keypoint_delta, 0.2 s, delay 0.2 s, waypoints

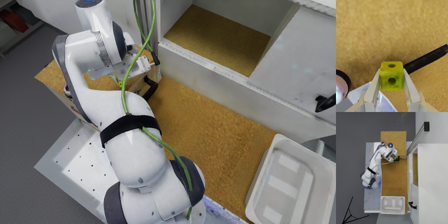R -190 629 449, 2 100 -1, 87 -2 49, 33. Camera 926, 1 90 44, 100 -1 0

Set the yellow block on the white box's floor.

R563505475524499519466501487
